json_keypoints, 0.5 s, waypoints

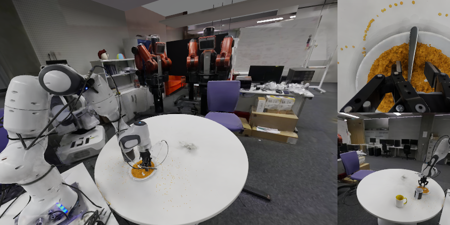R 447 -126 28, 0 0 -100, -89 -46 0, 40. Camera 129 -691 696, 64 65 -41, 69 -72 -8
{"arm": {"points": [446.4, -126.4, 148.0, 473.5, -112.5, 28.1, 419.8, -140.2, 28.0]}}

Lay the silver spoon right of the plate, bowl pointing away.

{"arm": {"points": [450.5, -127.0, 143.1, 459.8, -122.4, 23.2, 441.9, -131.5, 23.1]}}
